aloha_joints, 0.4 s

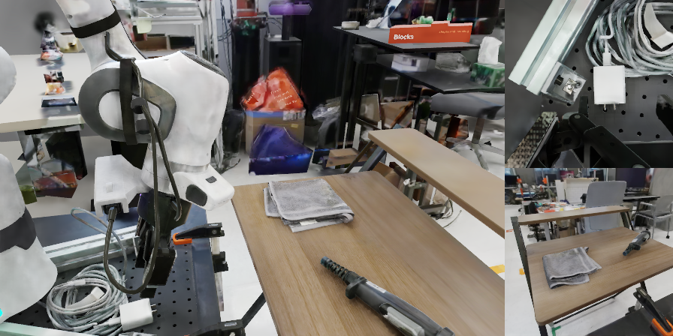R joints -7 -9 -1 -170 -13 142 -8, 226 -48 76, -33 -8 -94, -21 98 -1, 68. Camera 328 -527 497, 13 89 -44, 99 -14 0
[-0.115, -0.154, -0.025, -2.970, -0.231, 2.484, -0.139, 0.76]

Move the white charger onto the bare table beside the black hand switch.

[-0.129, -0.135, -0.033, -2.967, -0.241, 2.519, -0.165, 0.76]
